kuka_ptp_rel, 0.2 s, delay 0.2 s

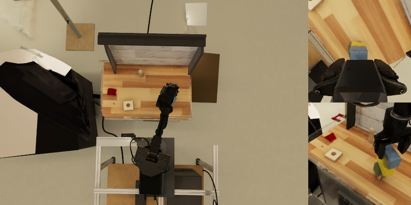R joints -16 -2 31 1 60 -74, 252 -71 117, 2 -1 -100, 84 -54 2, 51. Camera 98 -7 1287, 11 0 -99, 2 -100 0

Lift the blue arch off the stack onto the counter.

PTP_REL {A1 0.08, A2 0.44, A3 0.24, A4 -0.03, A5 -0.72, A6 0.49}
GRIP(20.2)
